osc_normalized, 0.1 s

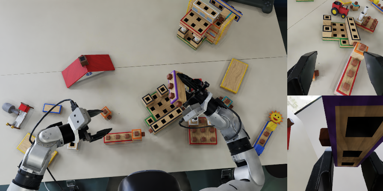R 345 -103 234, 63 73 27, 21 -49 85, 31. L 259 118 152, 34 -84 -42, -89 -43 13, 61. Camera 69 12 950, 31 -2 -95, -8 -100 0

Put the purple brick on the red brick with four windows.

[0.010, 0.054, 0.009, -0.057, -0.101, 0.020, 0.58, 0.009, -0.016, 0.018, -0.099, 0.051, 0.028, -0.50]
